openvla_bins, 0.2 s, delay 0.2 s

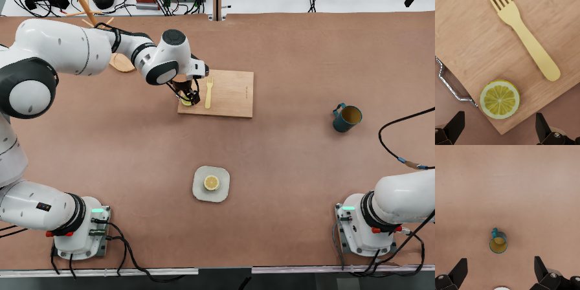R 580 -396 742, -1 41 91, 100 -2 2, 88. L -134 -200 1106, 0 35 94, 74 63 -24, 89. Camera 1029, 0 -36 -93

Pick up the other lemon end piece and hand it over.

128 128 128 128 128 128 253 128 128 128 128 128 128 255
